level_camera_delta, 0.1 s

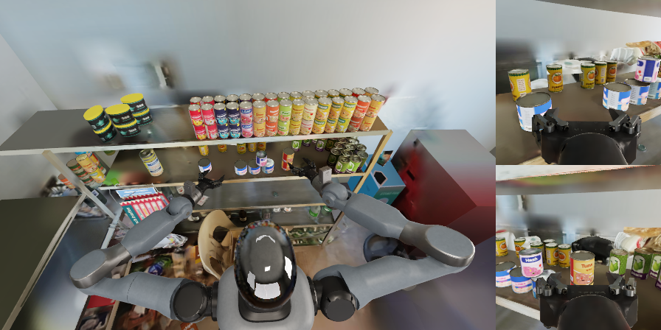R 219 802 741, -37 25 89, 92 0 39, 82. L -195 872 732, 42 25 87, 90 1 -43, 93. Camera 923, -2 74 67, 100 3 0

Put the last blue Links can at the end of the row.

R500500500500500500501 L444504496499487500501
